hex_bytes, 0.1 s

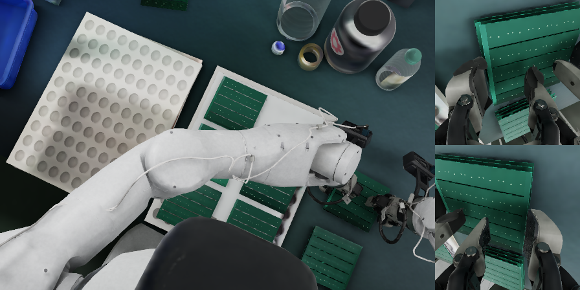R 355 1222 51, -32 93 18, 81 37 -45, 37. L 283 1222 91, 32 93 -17, 81 -36 -46, 38. Camera 1255, 0 99 15, 100 0 0

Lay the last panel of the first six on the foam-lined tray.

8007E17C2800800800B138048217C2800800800B15
